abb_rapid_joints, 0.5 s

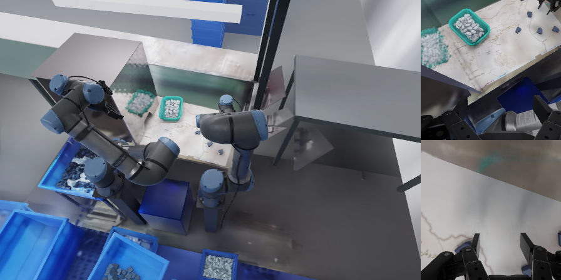R joints -77 -94 -131 -45 90 95, 424 -342 48, 0 0 -100, -99 -12 0, 56. L joints -17 -31 -103 -148 65 113, 221 192 415, 35 -29 -89, -63 -78 1, 87. Camera -462 -342 1250, 56 6 -83, 10 -99 0
T_ROB_R: MoveAbsJ [-77.4,-94.1,-131.3,-44.7,89.9,94.9], vmax, fine, tool0;
T_ROB_R: g_MoveTo 56.2;
T_ROB_L: MoveAbsJ [-17.3,-31.3,-102.6,-147.6,64.9,113.1], vmax, fine, tool0;
T_ROB_L: g_MoveTo 87.5;

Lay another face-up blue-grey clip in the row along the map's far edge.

T_ROB_R: MoveAbsJ [-70.7,-73.6,-148.7,-47.5,89.9,88.6], vmax, fine, tool0;
T_ROB_L: g_MoveTo 87.6;
